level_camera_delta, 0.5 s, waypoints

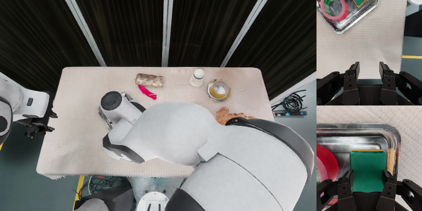R -149 808 208, 0 100 1, 57 1 -82, 50. L -380 573 164, -1 100 0, -2 0 -100, 38. Camera 846, -1 93 36, 100 1 0

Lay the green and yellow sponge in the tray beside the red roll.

R501501500500500500460 L500500500500500500501
